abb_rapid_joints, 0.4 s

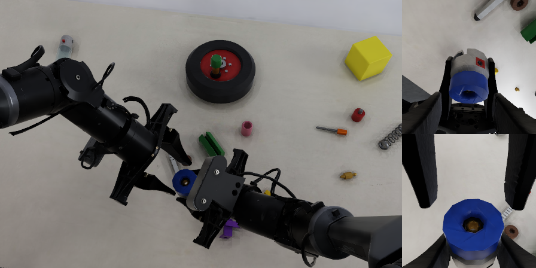R joints 38 103 -30 -42 -40 6, 258 -10 77, 32 76 -57, 95 -28 16, 44. L joints -25 102 -61 -47 51 -67, 256 17 133, -9 -60 -80, 94 -30 12, 48. Camera 10 -61 722, 48 7 -87, 14 -99 0
T_ROB_R: MoveAbsJ [37.8,103.4,-30.2,-42.4,-39.5,6.2], vmax, fine, tool0;
T_ROB_R: g_MoveTo 43.9;
T_ROB_L: MoveAbsJ [-25.3,101.7,-61.4,-47.0,51.3,-66.5], vmax, fine, tool0;
T_ROB_L: g_MoveTo 48.4;

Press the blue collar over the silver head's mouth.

T_ROB_R: MoveAbsJ [39.8,108.3,-33.7,-45.0,-42.5,8.3], vmax, fine, tool0;
T_ROB_R: g_MoveTo 0.0;
T_ROB_L: MoveAbsJ [-22.6,101.9,-63.5,-43.5,55.3,-64.6], vmax, fine, tool0;
T_ROB_L: g_MoveTo 48.0;
